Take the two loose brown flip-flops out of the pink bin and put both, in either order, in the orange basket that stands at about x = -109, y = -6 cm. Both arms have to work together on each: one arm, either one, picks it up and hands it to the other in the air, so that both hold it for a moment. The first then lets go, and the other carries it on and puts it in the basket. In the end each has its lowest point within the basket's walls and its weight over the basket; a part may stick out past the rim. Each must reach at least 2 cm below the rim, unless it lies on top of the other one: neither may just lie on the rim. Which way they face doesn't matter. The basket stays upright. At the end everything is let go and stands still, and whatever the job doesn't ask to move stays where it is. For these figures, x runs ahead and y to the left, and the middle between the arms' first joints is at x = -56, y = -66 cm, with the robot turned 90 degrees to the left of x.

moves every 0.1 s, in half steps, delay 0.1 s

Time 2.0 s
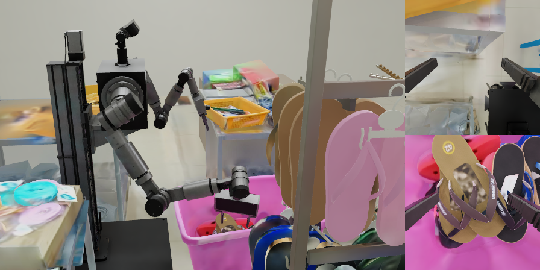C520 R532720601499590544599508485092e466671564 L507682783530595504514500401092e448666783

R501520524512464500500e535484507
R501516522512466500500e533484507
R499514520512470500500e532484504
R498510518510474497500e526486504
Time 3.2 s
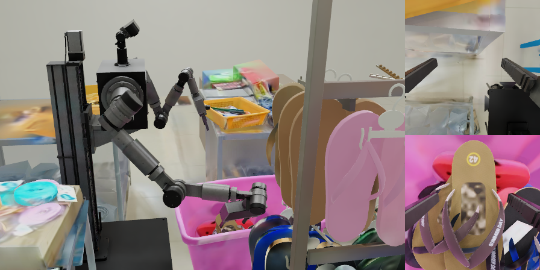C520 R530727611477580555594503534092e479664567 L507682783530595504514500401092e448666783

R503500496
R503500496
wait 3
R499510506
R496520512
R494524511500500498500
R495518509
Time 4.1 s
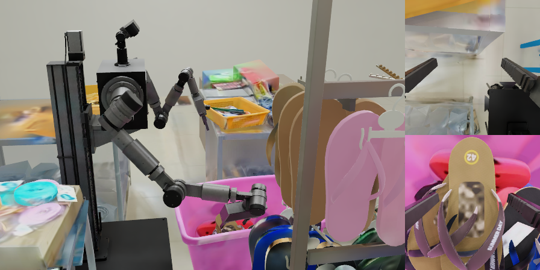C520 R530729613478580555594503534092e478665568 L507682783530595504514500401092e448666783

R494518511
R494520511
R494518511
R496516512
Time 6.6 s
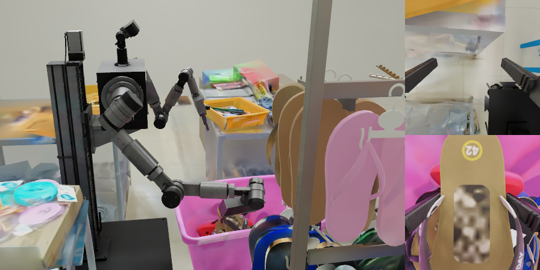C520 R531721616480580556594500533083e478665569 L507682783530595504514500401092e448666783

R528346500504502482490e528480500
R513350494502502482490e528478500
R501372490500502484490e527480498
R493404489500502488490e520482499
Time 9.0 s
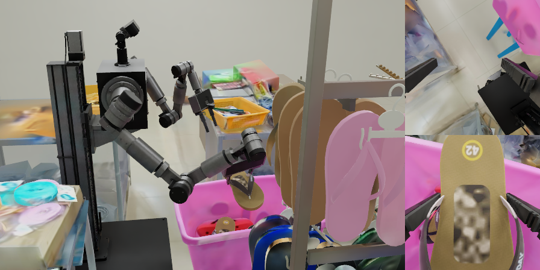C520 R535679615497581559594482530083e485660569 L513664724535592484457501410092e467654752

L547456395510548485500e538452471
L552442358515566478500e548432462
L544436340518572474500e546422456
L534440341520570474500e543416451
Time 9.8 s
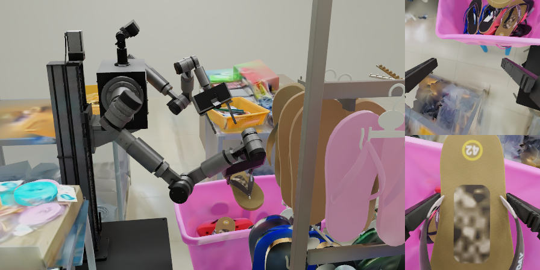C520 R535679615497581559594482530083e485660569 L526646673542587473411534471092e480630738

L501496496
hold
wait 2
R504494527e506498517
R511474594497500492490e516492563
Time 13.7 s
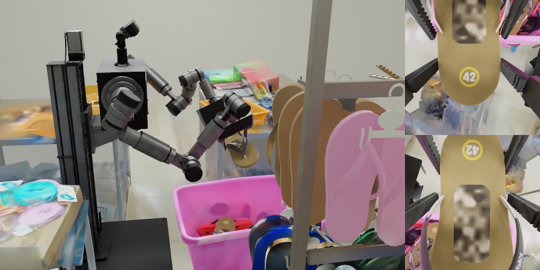C520 R535659660514580559589464527092e489653598 L533658668543588479411538474080e479631737

hold
R499490494
R498480486
R496478483
R496482485
R498482484
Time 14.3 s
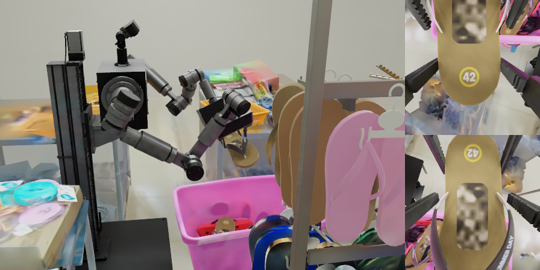C520 R534656657514580559589464527092e490652598 L533658668543588479411538474080e479631737

R498480482
R498480482
R498480482
R496480481
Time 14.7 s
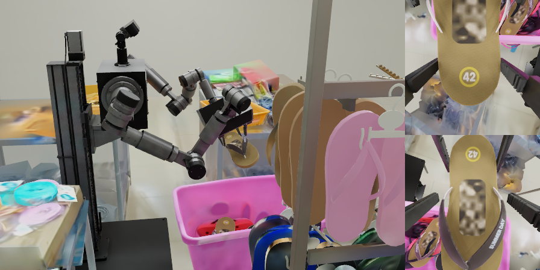C520 R534651653514580559589464527092e493650597 L533658668543588479411538474080e479631737

R496480481
R498480482
R499490490
R501498496
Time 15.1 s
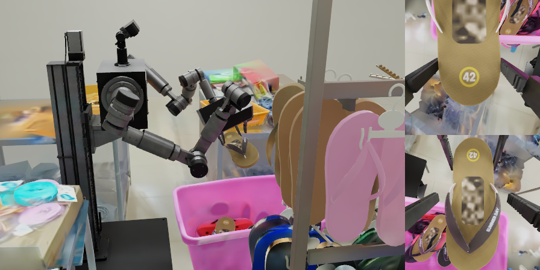C520 R534647650514580559589464527092e495647596 L533658668543588479411538474080e479631737

hold
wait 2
L505498505498496500490e500500502
L518498519498488502490e501500504
L533498537496476501490e503500506
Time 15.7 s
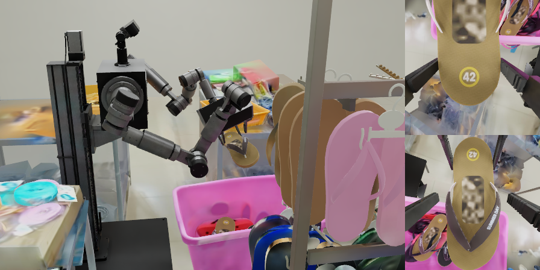C520 R534647649514580559589464527092e495647595 L533658669543588479412537472080e479631737

L547494555494462499490e502502512
L558494575492452499490e504502515
L564494592490444497490e504504519
L568494610488434496490e503504521
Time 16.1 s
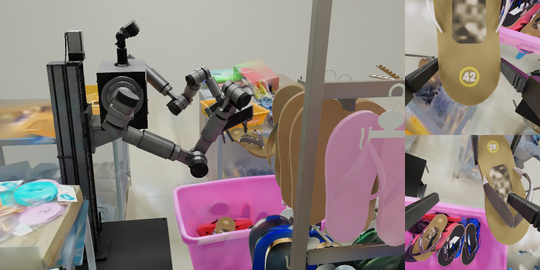C520 R534647649514580559589464527092e495647595 L544657682549587489425535444080e480631739

L566492626486428496490e503504523
L562492640487424494490e505504525
L554492651487420490490e504504527
L543492659486416488490e504504527
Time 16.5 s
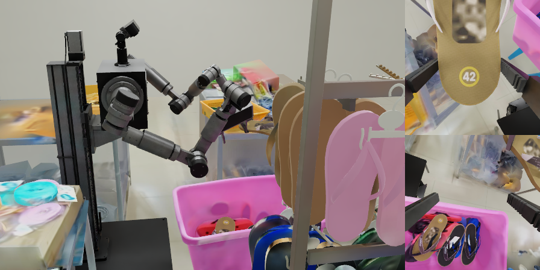C520 R534647649514580559589464527092e495647595 L558655711553584509470529409080e481632744

L528494665486414488490e502504527
L515494668488414486490e502502527
L502492664490416483490e502502527
L488492660493418481490e502502527
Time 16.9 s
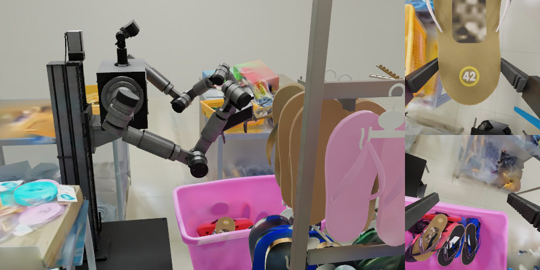C520 R534647649514580559589464527092e495647595 L564654747547581534536518408080e481633750

L477494650493420481490e502500527
L471492639495426481490e501500524
L465492626498432482490e501500520
L459494611500438482490e499500520
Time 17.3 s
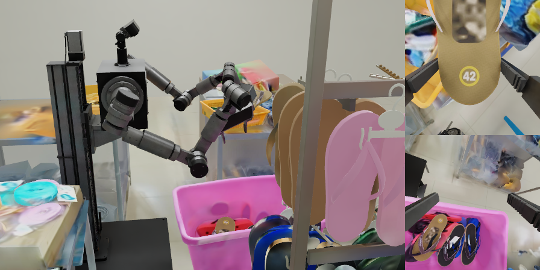C520 R534647649514580559589464527092e495647595 L559653778532578554583504445080e482633755

L459494595500446484490e500500518
L463496578502454486490e500498514
L468496558502462488490e500500512
L474496541501474492490e501498508
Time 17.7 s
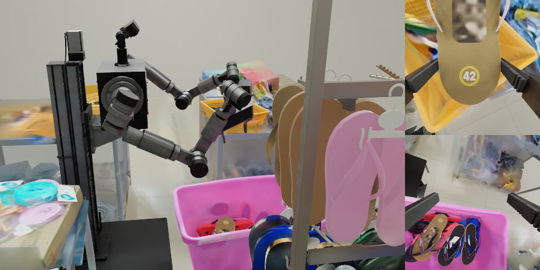C520 R534647649514580559589464527092e495647595 L550652798517575564598493482080e482633759

L487496524503486496490e499500504
L495498509e500500502
hold
hold
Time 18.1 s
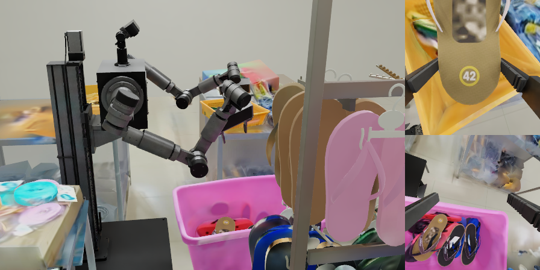C520 R534647649514580559589464527092e495647595 L548651802513574567599490491080e482633760

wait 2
L507510507496498499490e501496504
L523538521490492499490e506486513
L535570537480484495490e511474522
L535596539473478494490e512468528
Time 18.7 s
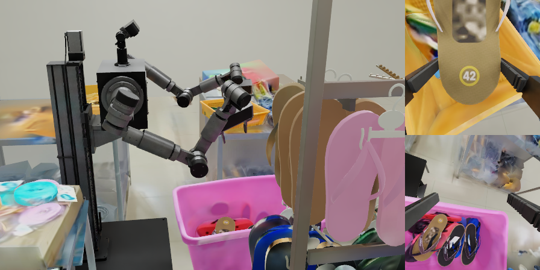C520 R534647649514580559589464527092e495647595 L551657805511577563599489497080e483631762

L528600530469476492490e512464530
L516588516469476494490e509468525
L507556507478484495490e506476515
L504518503492494497490e501494506
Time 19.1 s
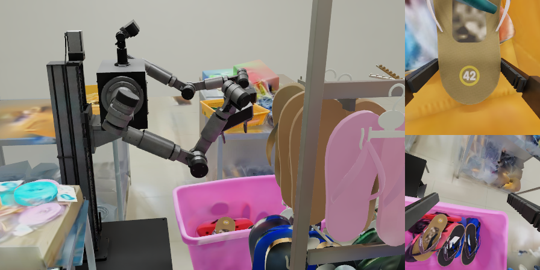C520 R534647649514580559589464527092e495647595 L556677811505589546597485517080e485624767

L500502500
hold
hold
hold
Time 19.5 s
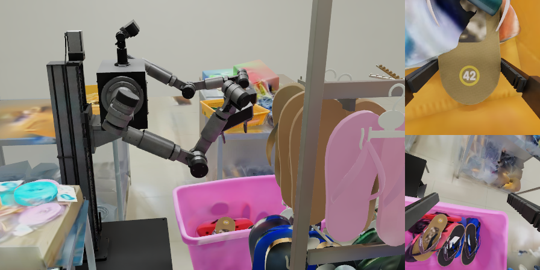C520 R534647649514580559589464527092e495647595 L556678811505590544597485519080e485624768

hold
L500500500500500500514
L500500500500500500513
L500500500500500500510
hold
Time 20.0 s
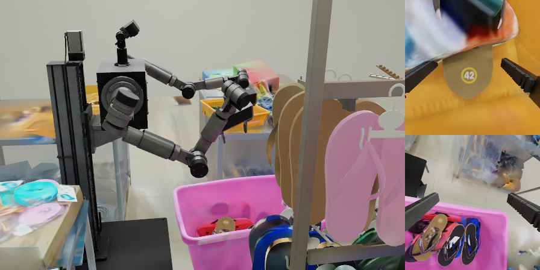C520 R534647649514580559589464527092e495647595 L556678811505589544597485519092e485624768

hold
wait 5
L500488500504506503500e500502498
L499456496516516504500e497510492
L496422485525526507500e494522485
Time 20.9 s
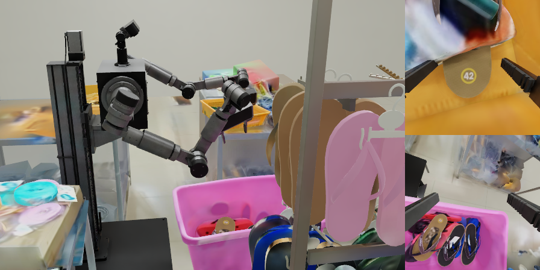C520 R534647649514580559589464527092e495647595 L556675811506588547598485515092e485625767

L490406468531532508500e493524481
L482410455529530508500e491530479
L476430452521524507500e493524481
L482458467514516504500e494516487
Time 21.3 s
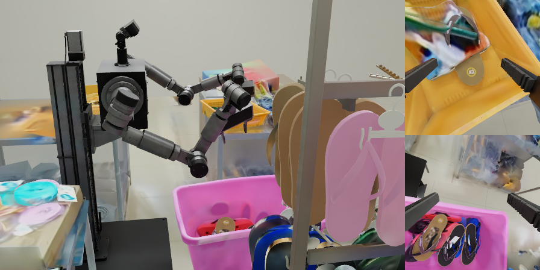C520 R534647649514580559589464527092e495647595 L554656804514577563599490490092e483629764

L491486489506506503500e497508495
L498498498
L500500500
hold
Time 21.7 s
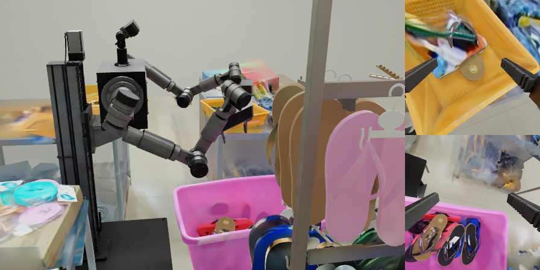C520 R534647649514580559589464527092e494648595 L552652801516574565598492484092e483631762

hold
R504506499502502502500e496506499
R515528490507506507500e484520500
R530560474512514514500e466540499
R536596457513520520500e448554497
R531632438513524524500e436560495
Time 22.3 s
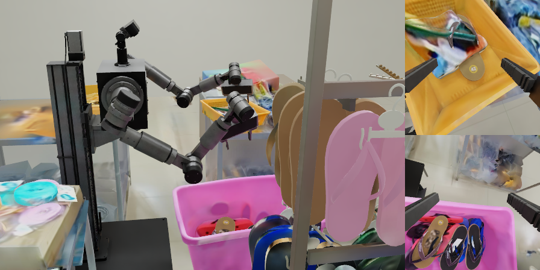C520 R539656645513577563593469518092e489653595 L552652801516574565599493484092e483631762

R515668419508528529500e422564493
R489698402502530533500e417562491
R458706395498528532500e413556490
R429698397496524532500e417546489
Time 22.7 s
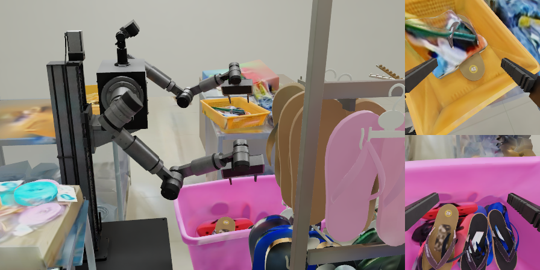C520 R540694626511577563599489497092e474666593 L552652801516574565599493484092e483631762

R413674409494518529500e427534490
R419632430493512523500e443524492
R445576458496508514500e464514497
R478528485e486504500
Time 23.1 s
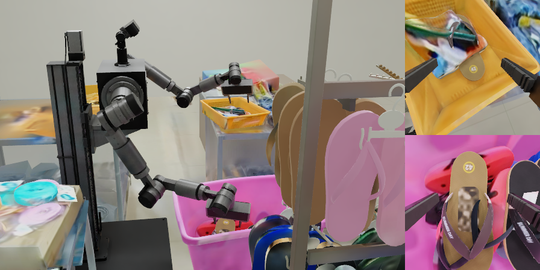C520 R524727608503581559599507484092e460673591 L552652801516574565599493484092e483631762

R496504499
hold
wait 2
R499510508498500500500
R498518516498498498500
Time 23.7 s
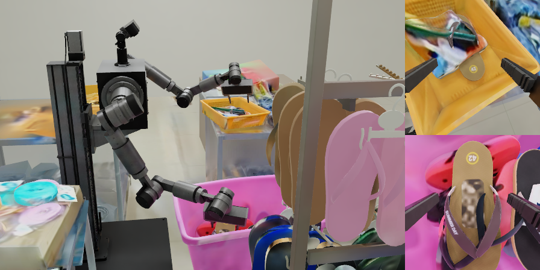C520 R523729607503581559598508483092e458673591 L552652801516574565599493484092e483631762

R498520518499498496500
R500522518
R500522518498500498500
R498514512
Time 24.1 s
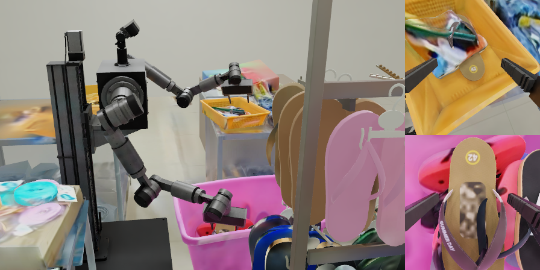C520 R523733611505581558599506484092e456673594 L552652801516574565599493484092e483631762

R498516512
R500520514
R500518514
R500516512
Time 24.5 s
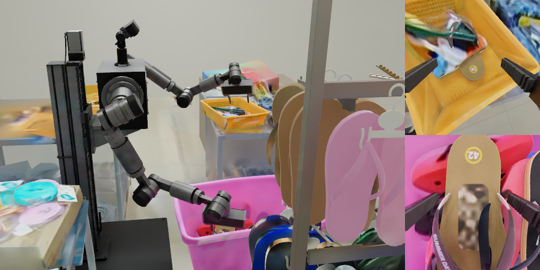C520 R523737614505582557599505484092e454674595 L552652801516574565599493484092e483631762

R501514510
R501508506
R501506504
R499506504
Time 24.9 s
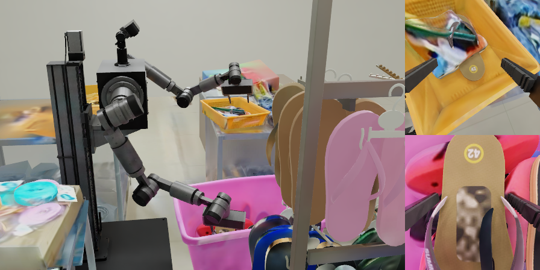C520 R523739616505582558599505484092e454673596 L552652801516574565599493484092e483631762

R500504502498500500460
R500502500498500500460
R500500500500500500460
R500500502500500500460
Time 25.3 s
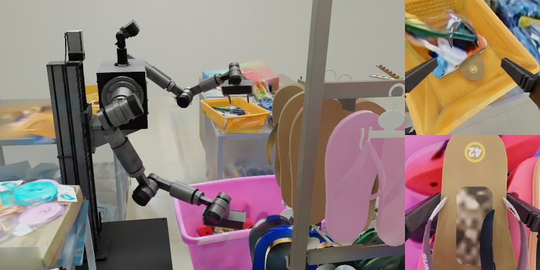C520 R523740616505582557599505484082e454673596 L552652801516574565599493484092e483631762

R500500500500500500460
R501488496
R501478494
R501474492
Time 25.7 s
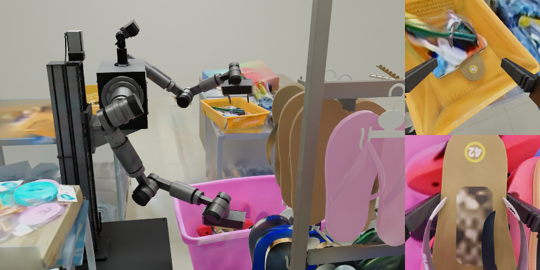C520 R522739616504582557599506484082e454673596 L552652801516574565599493484092e483631762

R501472492
R501476494
R503488496
R502496498
